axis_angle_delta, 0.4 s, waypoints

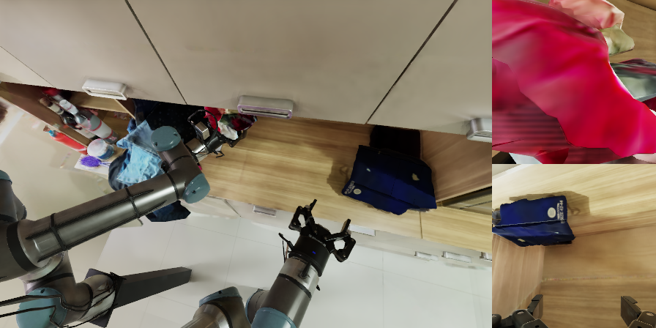R 438 -449 303, 87 -35 -35, 37 93 0, 87. L 722 -117 230, 82 -55 -17, -56 -83 0, 60. Camera 306 -318 876, 35 19 -92, 22 -97 -12

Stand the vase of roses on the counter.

right position: 0.0 0.0 0.0; gripper: 8.7
left position: 3.0 -12.8 -10.5; rotation: -0.04 -0.06 -1.00 5.2; gripper: 3.5
